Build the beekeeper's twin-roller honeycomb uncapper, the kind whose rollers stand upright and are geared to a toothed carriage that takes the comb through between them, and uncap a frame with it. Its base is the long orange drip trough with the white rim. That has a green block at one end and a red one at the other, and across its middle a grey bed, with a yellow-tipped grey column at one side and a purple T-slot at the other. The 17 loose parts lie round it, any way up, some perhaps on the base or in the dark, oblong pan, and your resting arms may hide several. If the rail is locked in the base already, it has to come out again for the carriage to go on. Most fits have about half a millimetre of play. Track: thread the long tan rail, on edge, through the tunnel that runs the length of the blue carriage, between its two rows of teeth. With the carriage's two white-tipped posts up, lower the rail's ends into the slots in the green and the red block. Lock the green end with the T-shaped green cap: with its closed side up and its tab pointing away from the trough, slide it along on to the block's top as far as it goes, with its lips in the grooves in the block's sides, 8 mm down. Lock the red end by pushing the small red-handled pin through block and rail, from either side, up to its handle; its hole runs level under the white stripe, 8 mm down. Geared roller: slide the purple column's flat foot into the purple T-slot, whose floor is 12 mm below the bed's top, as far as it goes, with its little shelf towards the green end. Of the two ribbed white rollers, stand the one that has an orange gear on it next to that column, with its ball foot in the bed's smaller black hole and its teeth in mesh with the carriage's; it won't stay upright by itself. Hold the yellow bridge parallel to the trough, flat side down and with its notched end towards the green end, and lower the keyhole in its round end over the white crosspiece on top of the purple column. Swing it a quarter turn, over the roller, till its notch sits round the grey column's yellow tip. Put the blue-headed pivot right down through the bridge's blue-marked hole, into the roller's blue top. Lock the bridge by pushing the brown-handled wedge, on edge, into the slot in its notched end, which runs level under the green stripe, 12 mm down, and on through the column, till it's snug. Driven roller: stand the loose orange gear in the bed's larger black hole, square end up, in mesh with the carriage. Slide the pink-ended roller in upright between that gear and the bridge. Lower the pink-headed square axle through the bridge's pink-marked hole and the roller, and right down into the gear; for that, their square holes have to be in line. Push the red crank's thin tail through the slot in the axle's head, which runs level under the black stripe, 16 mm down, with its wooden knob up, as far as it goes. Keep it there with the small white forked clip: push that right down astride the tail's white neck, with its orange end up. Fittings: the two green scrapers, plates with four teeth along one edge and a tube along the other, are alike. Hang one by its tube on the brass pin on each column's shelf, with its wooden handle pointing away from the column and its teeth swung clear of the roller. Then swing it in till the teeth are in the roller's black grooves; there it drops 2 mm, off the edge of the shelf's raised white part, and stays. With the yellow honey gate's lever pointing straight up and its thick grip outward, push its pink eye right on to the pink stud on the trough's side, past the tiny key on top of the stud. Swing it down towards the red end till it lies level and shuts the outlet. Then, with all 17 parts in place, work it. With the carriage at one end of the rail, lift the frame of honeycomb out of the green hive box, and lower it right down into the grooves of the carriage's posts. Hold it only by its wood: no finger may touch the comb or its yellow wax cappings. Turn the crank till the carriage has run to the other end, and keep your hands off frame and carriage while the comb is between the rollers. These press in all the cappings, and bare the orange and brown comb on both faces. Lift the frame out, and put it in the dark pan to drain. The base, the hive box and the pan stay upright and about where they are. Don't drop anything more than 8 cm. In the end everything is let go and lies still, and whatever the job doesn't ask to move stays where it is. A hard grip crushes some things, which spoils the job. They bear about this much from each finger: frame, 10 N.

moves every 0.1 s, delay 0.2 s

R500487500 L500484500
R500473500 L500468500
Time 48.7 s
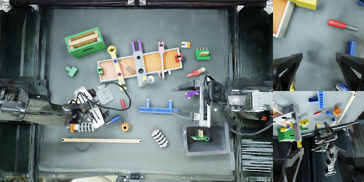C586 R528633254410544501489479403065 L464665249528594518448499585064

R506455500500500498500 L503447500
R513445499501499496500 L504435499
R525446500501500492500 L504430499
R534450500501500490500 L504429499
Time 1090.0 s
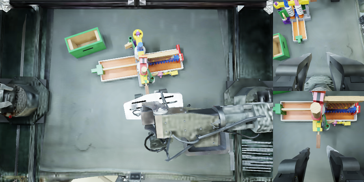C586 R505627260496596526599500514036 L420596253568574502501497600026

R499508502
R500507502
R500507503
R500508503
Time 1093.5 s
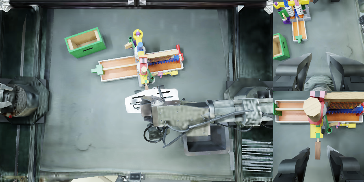C586 R505637263495596526599501515036 L420596253568574502501497600026

R500502500
R500502500
R500502500
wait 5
R500501500500500499464
R500501500500500500464
R499499500500500500478
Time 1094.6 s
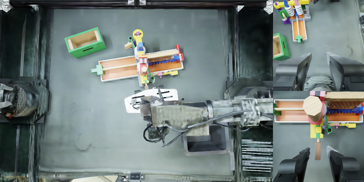C586 R505638263496596526599500515023 L420596253568574502501497600026

R500499500500500500491
R500499500500500500491
R499499500500500500491
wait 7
R499499500500500501508
hold
R499499502
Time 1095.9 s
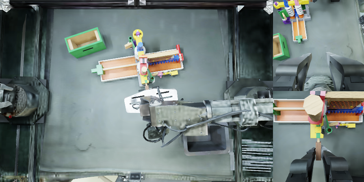C586 R505638263497596526599500515011 L420596253568574502501497600026

R499499504
R499499506
R498499508
R498499508
R499500507
R499500506
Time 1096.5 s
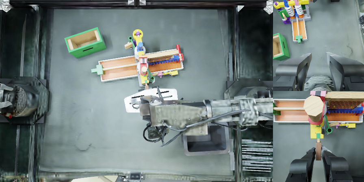C586 R505638263497597526599500515011 L420596253568574502501497600026

R499500506
R499500506
R499500506
R499500506
R499500506
R500500500500500500500
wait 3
R499500502
R498500503
R498499503
R499500503
R499500503
R499500503
R499500503
R499500503
R499500503
R499500503
R499500504501501501500
R499499504
R500499504
R500499504
R500499504
R500499504
R500499504
R500499504
R500499504
R500499504
R499500502500501500527
R500500501500501500527
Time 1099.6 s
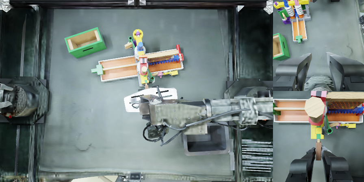C586 R505638263497597525599500515011 L420596253568574502501497600026

R500500498500500500516
R499499493
R499499493
R500499493
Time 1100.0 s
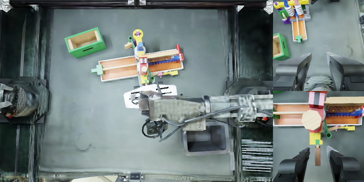C586 R505638266497596526599499513037 L420596253568574502501497600026

R500499492
R500499492
R500499492
R500499492
R500499492
R500499493
R500499494
R500499496
R500499497
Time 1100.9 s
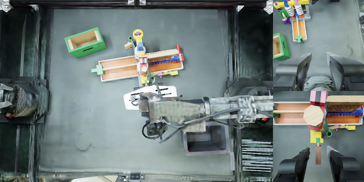C586 R505639265497596526599499514037 L420596253568574502501497600026

R500499498
R500499498
R500499498
R500499497
R500499498
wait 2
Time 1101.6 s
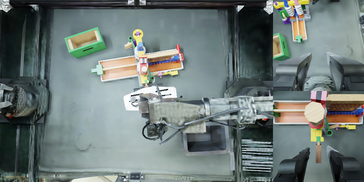C586 R504639264497596526599499515037 L420596253568574502501497600026

R501482496
R502466491
R503456490499505502500
R504453492499510504500
R504465499499516505500
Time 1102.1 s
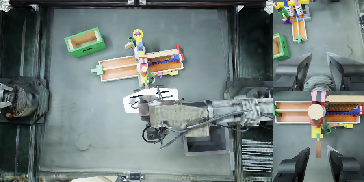C586 R505631262498597526599499513037 L420596253568574502501497600026

R504475502498519505500
R504484505498521505500
R504486507498522506500
R504488509498522506500
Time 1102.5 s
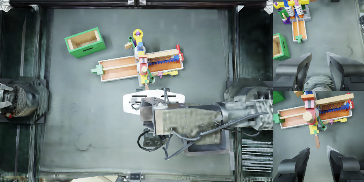C586 R507622261498597525600504491037 L420596253568574502501497600026

R503488510498522506500
R504490511499522505500
R504490511499522505500
R504490510498522505500
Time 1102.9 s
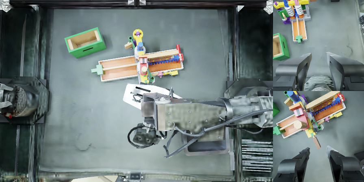C586 R509619264500597523593509465037 L420596253568574502501497600026

R504491509498522505500
R503491510499522506500
R504492510499522505500
R503492510499522505500
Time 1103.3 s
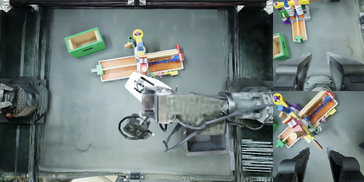C586 R511618266501598521580512441037 L420596253568574502501497600026

R504492511499523505500
R504493510499523506500
R504493510499522506500
R503494510499522505500
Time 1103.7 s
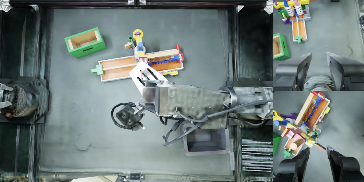C586 R514617268502598519560514421037 L420596253568574502501497600026

R504495510499522505500
R503494510499522505496
R504494510499522505500
R504494510499523505500
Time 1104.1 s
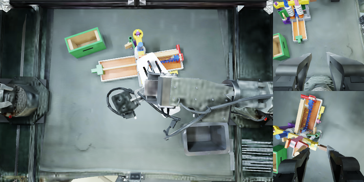C586 R516616270502598518536516408036 L420596253568574502501497600026

R504494510499523504500
R504494509499522504500
R503494510499522505500
R503495510499522505500
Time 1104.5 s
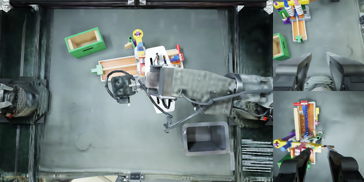C586 R518616271503599515509515402033 L420596253568574502501497600026

R503495510499523505500
R503496509500523504500
R503496509500522504500
R503496509499522504495
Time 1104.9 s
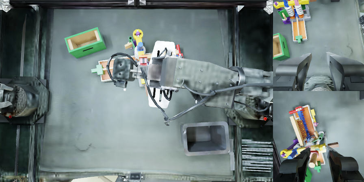C586 R519616272503599513481514403033 L420596253568574502501497600026

R504496511499523504495
R504496511500523504500
R504496510500523504500
R504496509500522504500
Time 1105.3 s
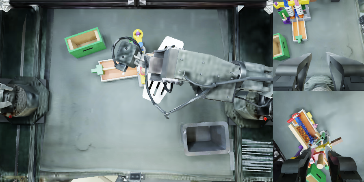C586 R520615273503599511454511412029 L420596253568574502501497600026

R504498510500522503500
R503499508500514502500
R503499507500507501500
R503499505
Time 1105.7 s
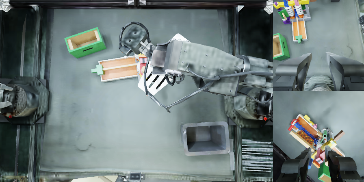C586 R521615274502599510434509425029 L420596253568574502501497600026

R503499504
R503499504
R503499504
R503499505
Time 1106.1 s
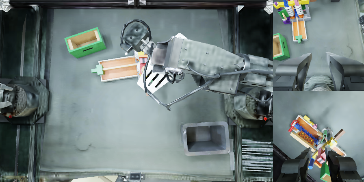C586 R521615274502600510433509426029 L420596253568574502501497600026

R503499505
R502499504
R501500502
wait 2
R501500503500508501500
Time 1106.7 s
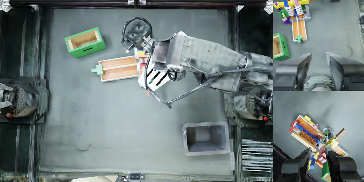C586 R521615275502600510433509427029 L420596253568574502501497600026

R502501505500516502500
R502501505499520502500
R502501505499521502500
R501501505499520502500
R502501505499520502500
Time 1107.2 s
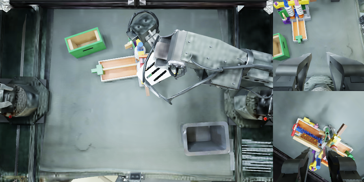C586 R521615276502600509417506444029 L420596253568574502501497600026

R502502505499521502495
R502502506499521502495
R502501506499521502500
R502502506499521502500
